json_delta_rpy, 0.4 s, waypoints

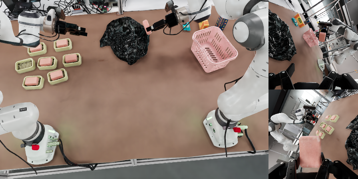R 495 -146 297, -19 95 -25, 57 -11 -82, 54. L 529 221 283, -13 -96 -23, -47 -14 87, 82. Camera -288 -18 1116, 45 -2 -90, -8 -100 -2

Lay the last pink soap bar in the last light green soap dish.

{"right": {"position": {"x": -0.2, "y": 133.5, "z": -2.1}, "rotation": {"roll": 12.0, "pitch": 14.2, "yaw": -9.0}, "grip": 0.15}, "left": {"position": {"x": -6.7, "y": -114.6, "z": 23.0}, "rotation": {"roll": -12.3, "pitch": 8.3, "yaw": 9.7}, "grip": 0.89}}
